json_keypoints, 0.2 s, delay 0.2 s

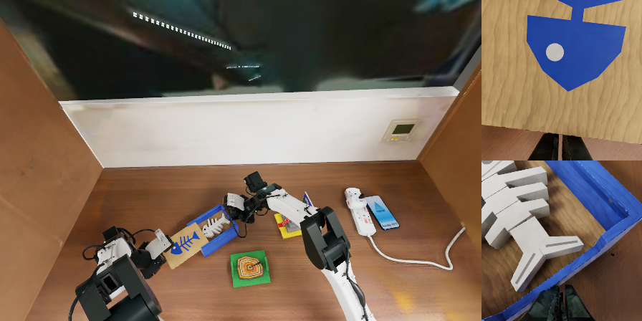R 432 127 51, -1 69 -72, 100 1 0, 0. L 260 370 57, 30 -34 -89, -75 -67 0, 0. Camera -49 68 882, 69 2 -72, 0 -100 -3
{"right": {"points": [432.9, 43.8, 137.6, 422.3, 126.8, 51.1, 442.3, 127.1, 51.2]}, "left": {"points": [223.6, 410.1, 163.7, 252.3, 363.1, 56.7, 267.2, 376.4, 56.7]}}

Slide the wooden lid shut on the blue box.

{"right": {"points": [432.8, 43.6, 138.1, 421.1, 128.1, 53.1, 441.1, 128.5, 53.1]}, "left": {"points": [236.8, 400.0, 179.2, 272.0, 352.2, 74.4, 287.0, 365.4, 75.4]}}
